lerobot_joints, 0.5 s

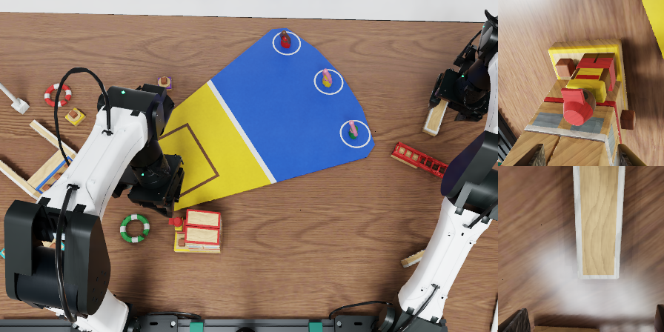R joints -19 144 137 -83 -3 5, 458 -410 85, 4 3 -100, -42 -91 -5, 61. L joints -12 100 76 -84 14 -87, 228 165 120, -35 -19 -92, 93 -23 -30, 33. Camera 15 40 893, 36 -3 -93, 0 -100 3
{"right_j1.pos": -19.4, "right_j2.pos": 143.8, "right_j3.pos": 137.4, "right_j4.pos": -83.0, "right_j5.pos": -3.0, "right_j6.pos": 4.8, "right_grip.pos": 61, "left_j1.pos": -11.8, "left_j2.pos": 100.1, "left_j3.pos": 75.6, "left_j4.pos": -83.8, "left_j5.pos": 14.3, "left_j6.pos": -87.1, "left_grip.pos": 33}

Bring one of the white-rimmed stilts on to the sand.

{"right_j1.pos": -19.3, "right_j2.pos": 146.1, "right_j3.pos": 138.4, "right_j4.pos": -83.8, "right_j5.pos": -1.0, "right_j6.pos": 5.5, "right_grip.pos": 60, "left_j1.pos": -11.8, "left_j2.pos": 100.1, "left_j3.pos": 75.7, "left_j4.pos": -83.8, "left_j5.pos": 14.3, "left_j6.pos": -87.1, "left_grip.pos": 34}
